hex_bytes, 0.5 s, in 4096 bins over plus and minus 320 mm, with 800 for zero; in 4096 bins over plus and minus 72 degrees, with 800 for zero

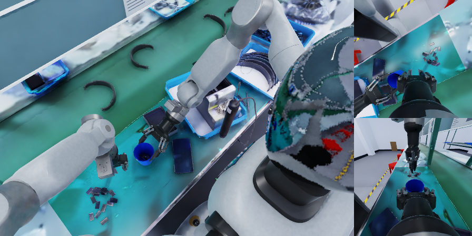R -129 879 381, -62 53 -58, -68 0 73, 73. L -205 856 302, 4 100 4, -96 5 -26, 30. Camera 964, 0 85 53, 100 0 0

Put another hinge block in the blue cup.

80080080080080080068A92496C9687A781CAC7B55
